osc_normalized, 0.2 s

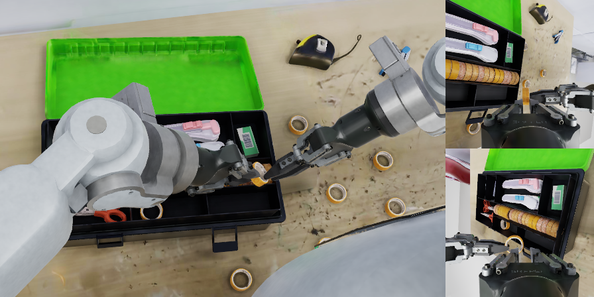R 283 -81 169, -5 70 -71, 5 -71 -71, 20. L 283 -42 187, 5 -71 -70, 4 -70 71, 12. Camera 26 194 932, 37 -25 -90, -26 -95 16

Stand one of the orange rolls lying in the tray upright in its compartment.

[-0.006, -0.121, 0.060, 0.002, -0.002, 0.003, 0.58, -0.002, 0.082, -0.050, 0.112, 0.010, -0.026, 1.00]
